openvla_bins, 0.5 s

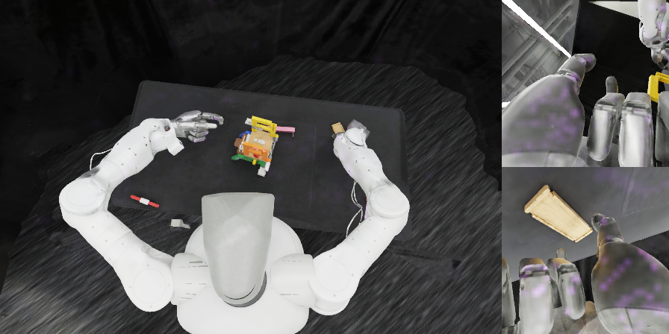R 393 -142 1335, -12 14 98, -85 50 -17, 61, tips -53 -61 201, -51 -134 202, -24 -78 98, -3 -82 92, 18 -87 80. L -114 -142 1045, 92 22 -33, 39 -36 85, 31, tips -45 73 197, -45 112 197, -25 75 101, -5 78 96, 15 80 86. Camera 1288, -1 -30 -96

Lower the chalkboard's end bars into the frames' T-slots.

134 128 130 126 134 133 172 128 128 128 128 128 128 128 128 128 128 128 128 128 128 128 128 128 128 128 128 128 87 128 128 128 128 128 128 128 128 128 128 128 128 128 128 128
